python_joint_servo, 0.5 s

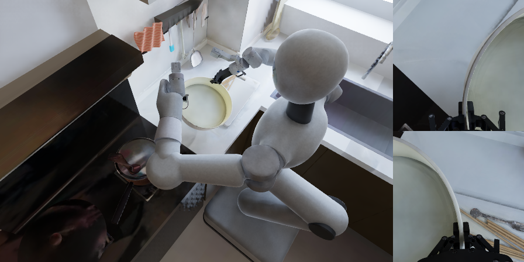R joints 34 62 -36 -121 100 53 -39, 470 -181 187, 62 28 -73, 39 -92 -2, 6. L joints -83 32 80 -89 -108 68 29, 514 49 195, 33 -28 -90, -69 -72 -3, 4. Camera -33 571 1105, 34 -42 -84, -77 -63 0
right.servo_j([0.594, 1.078, -0.635, -2.105, 1.747, 0.923, -0.681])
right.gripper.move(0.006)
left.servo_j([-1.454, 0.555, 1.395, -1.553, -1.890, 1.183, 0.500])
left.gripper.move(0.004)

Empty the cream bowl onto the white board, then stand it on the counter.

right.servo_j([0.740, 0.894, -0.810, -2.034, 2.041, 0.931, -1.008])
right.gripper.move(0.000)
left.servo_j([-1.572, 0.630, 1.622, -1.465, -1.701, 1.191, 0.063])
left.gripper.move(0.000)
